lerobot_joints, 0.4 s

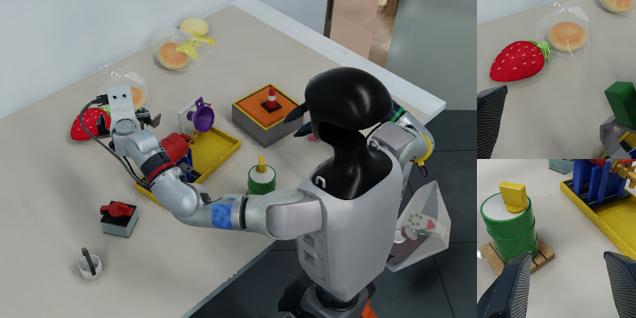R joints -13 -53 -15 -20 38 33 74, 252 -128 148, 26 91 -31, 96 -28 -1, 46. L joints -74 46 -19 41 -38 41 -31, 493 174 205, 80 -46 -38, -49 -87 1, 82. Camera -424 649 1089, 52 -47 -72, -67 -74 0
{"right_j1.pos": -12.7, "right_j2.pos": -53.5, "right_j3.pos": -15.0, "right_j4.pos": -19.7, "right_j5.pos": 37.6, "right_j6.pos": 32.6, "right_j7.pos": 74.2, "right_grip.pos": 56, "left_j1.pos": -74.1, "left_j2.pos": 45.6, "left_j3.pos": -19.3, "left_j4.pos": 40.9, "left_j5.pos": -37.6, "left_j6.pos": 41.4, "left_j7.pos": -30.5, "left_grip.pos": 99}

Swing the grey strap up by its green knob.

{"right_j1.pos": -18.1, "right_j2.pos": -55.1, "right_j3.pos": -9.5, "right_j4.pos": -17.4, "right_j5.pos": 39.8, "right_j6.pos": 31.7, "right_j7.pos": 73.9, "right_grip.pos": 56, "left_j1.pos": -74.6, "left_j2.pos": 45.7, "left_j3.pos": -20.1, "left_j4.pos": 41.4, "left_j5.pos": -36.7, "left_j6.pos": 41.6, "left_j7.pos": -30.4, "left_grip.pos": 100}
